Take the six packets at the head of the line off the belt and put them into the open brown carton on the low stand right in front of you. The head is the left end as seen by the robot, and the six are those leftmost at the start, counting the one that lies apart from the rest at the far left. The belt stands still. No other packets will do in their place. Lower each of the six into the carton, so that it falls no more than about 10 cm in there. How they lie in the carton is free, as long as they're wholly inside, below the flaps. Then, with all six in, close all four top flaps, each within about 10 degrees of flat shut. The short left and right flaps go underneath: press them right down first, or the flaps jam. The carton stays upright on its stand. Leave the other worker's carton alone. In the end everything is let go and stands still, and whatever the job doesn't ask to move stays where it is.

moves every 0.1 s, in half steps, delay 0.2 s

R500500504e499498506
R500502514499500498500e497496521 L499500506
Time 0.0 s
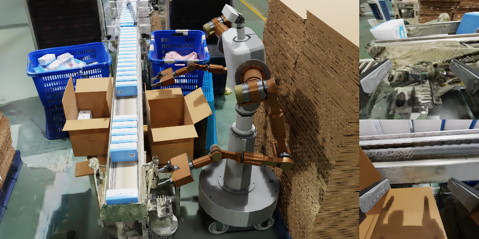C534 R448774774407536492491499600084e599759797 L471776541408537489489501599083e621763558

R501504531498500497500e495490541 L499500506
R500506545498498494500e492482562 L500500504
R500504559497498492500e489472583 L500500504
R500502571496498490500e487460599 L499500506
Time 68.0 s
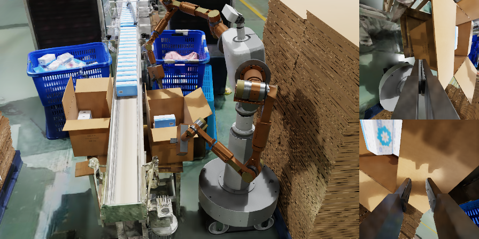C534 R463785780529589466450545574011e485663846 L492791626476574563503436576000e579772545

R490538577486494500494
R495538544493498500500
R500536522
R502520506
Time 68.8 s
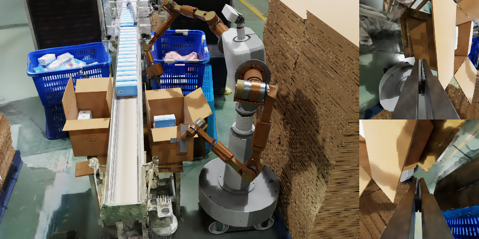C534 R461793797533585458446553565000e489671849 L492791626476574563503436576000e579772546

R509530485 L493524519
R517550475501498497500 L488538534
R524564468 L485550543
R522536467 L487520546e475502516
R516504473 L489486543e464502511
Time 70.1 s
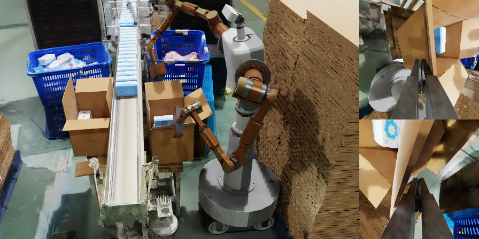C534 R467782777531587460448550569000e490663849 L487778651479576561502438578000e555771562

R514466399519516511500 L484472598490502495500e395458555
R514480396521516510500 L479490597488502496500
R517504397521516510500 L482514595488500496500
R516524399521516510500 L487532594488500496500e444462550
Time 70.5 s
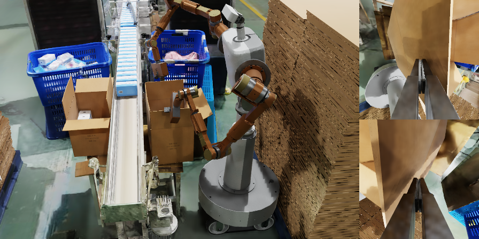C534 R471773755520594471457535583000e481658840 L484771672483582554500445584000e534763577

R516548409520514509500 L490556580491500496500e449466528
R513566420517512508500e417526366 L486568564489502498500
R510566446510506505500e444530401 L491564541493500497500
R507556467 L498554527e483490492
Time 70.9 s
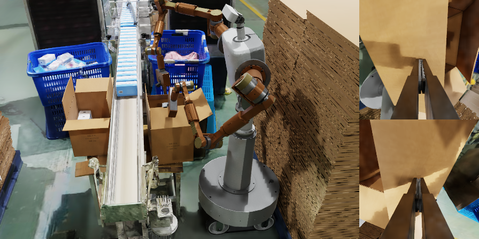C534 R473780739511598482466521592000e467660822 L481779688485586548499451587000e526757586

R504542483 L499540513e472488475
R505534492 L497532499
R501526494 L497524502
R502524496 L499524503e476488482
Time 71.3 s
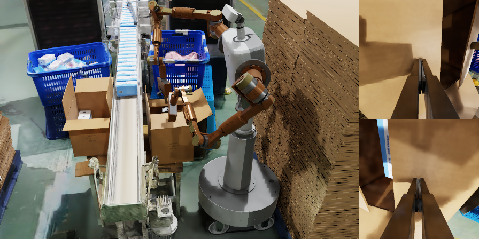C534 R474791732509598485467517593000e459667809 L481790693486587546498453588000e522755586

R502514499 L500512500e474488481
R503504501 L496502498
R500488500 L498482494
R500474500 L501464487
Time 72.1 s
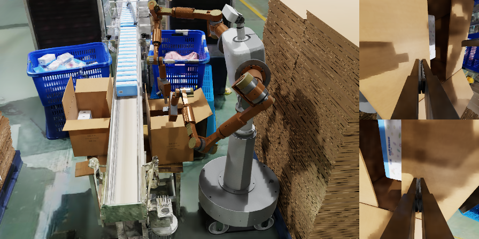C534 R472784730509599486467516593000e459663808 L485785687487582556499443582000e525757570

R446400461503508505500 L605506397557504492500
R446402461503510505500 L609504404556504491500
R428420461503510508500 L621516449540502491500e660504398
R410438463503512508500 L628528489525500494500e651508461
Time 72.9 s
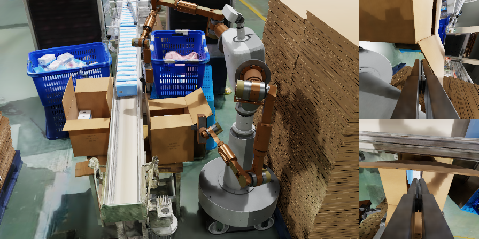C534 R443755716498599490481509598000e459648800 L531789671494541591498409541000e577767531

R483500496 L524506511
R496500498 L505500504
hold
hold
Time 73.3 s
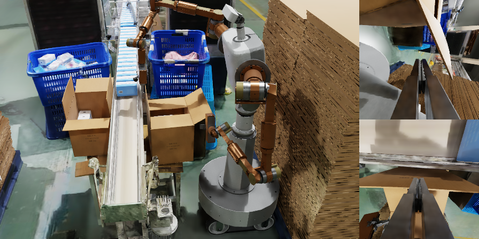C534 R438755715496600491483508598000e458649796 L538790675494540591497409540000e586768536

hold
R500510500 L499506513
R499520498 L497512528
R498540497 L495520548
R498554497 L494524561
R513546501 L495494544
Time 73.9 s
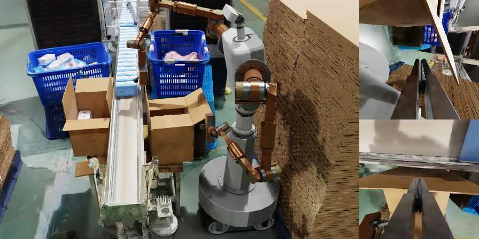C534 R438759714496599491483508598000e457651795 L538794680494541591496409541000e586769540

R525532503 L493464523
R539520506499498498500 L480432506
R550512508 L465414497
R563514510497500499500 L441420493498498501500
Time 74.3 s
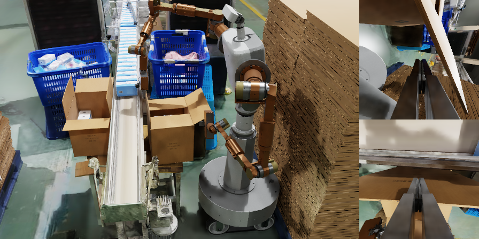C534 R442767715496599491483508598000e456654795 L536789686495542591497409542000e583771548

R570520512496500500500 L425434491e429506522
R570532512494500499500 L409456487484498501500
R566544510 L400472485471498499500
R557556511497498499500 L397494487460496497500
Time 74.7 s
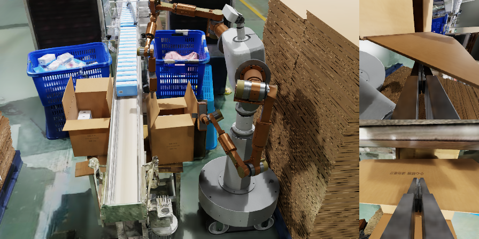C534 R456771717497599488484512598000e457655796 L521776683494547588495412547000e569771554

R549564509497498499500 L400516488450496496500
R535558506 L414540491448496497500
R525550503 L424556492451496498500e374454548
R515536502 L451552494466498498500e408462523
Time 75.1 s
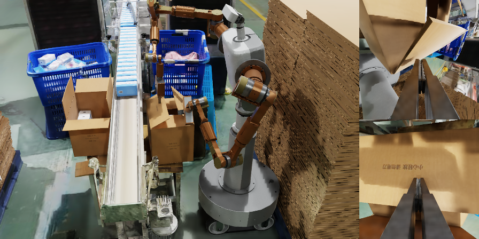C534 R465782719497599486484513598000e456660796 L503778680493570571492429569000e546769564

R509526504 L469536496479498501500
R506522501 L485530498490498499500
R503522501 L490528499e477490491
R503518501 L493524497e476490482
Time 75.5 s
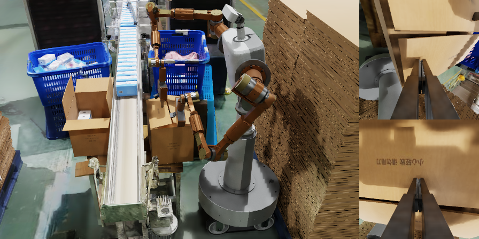C534 R468789719497599486483513598000e455666794 L494788679493585553489447584000e530762570

R503518501 L492522495
R503510501 L497512499
L500504500
hold
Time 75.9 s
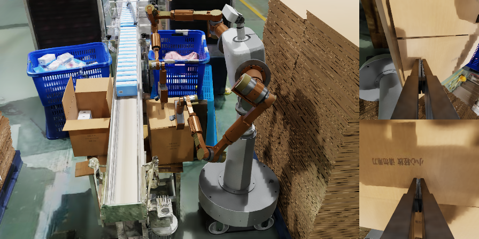C534 R469792719497599486483513598000e455668794 L493792679493584553489446584000e528761568

hold
R500488500 L500486496
R500476500 L499474491
R494448502497502499514 L497450469498498504516
R488424503497502499513 L488430448500496507516e470484464
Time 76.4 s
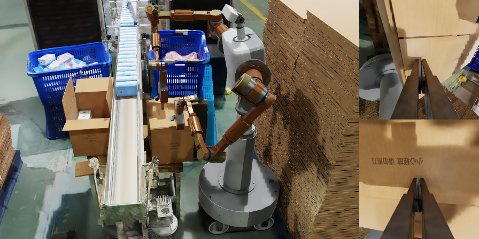C534 R469791719497599486483513598000e455665795 L493790678493585553489447584000e527761566

R476404503497504502540 L479424426500496512540e474486445
R470394505495508503535 L471426410500494514532
R468400506495508503540 L473434413501494513540
R473410506496506500526 L474440419501494513526
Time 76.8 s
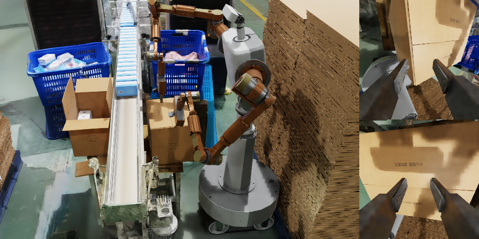C534 R465772720496599484487516598049e458655801 L490775664485584552490446584048e523759558

R482438505497504499518 L482458443499496510518e506500472
R488462503498502501510 L489474464500496507509e509506492
R494484499 L497488488
R499496498 L501496497
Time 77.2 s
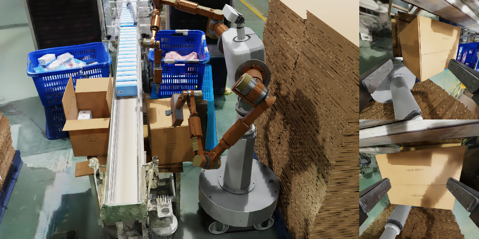C534 R461759721495598482490518598082e462647808 L485765652477582552491445583082e523757551

hold
hold
hold
hold
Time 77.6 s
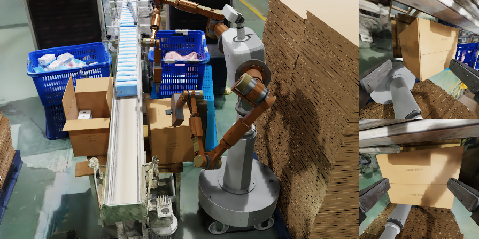C534 R461758721495598482490518598083e463646808 L486764651476582552492445583083e523758551

hold
hold
hold
hold
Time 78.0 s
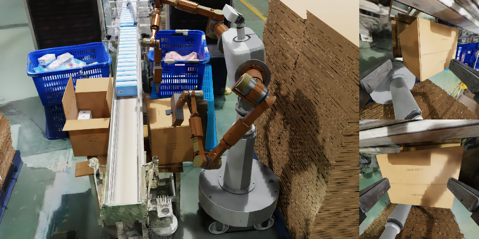C534 R461758721495598482490518598083e463646808 L486764651476582552492445583083e523758551

hold
hold
hold
hold
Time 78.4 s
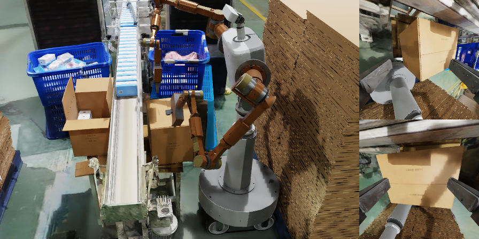C534 R461758721495598482490518598083e463646808 L486764651476582552492445583083e523758551

done
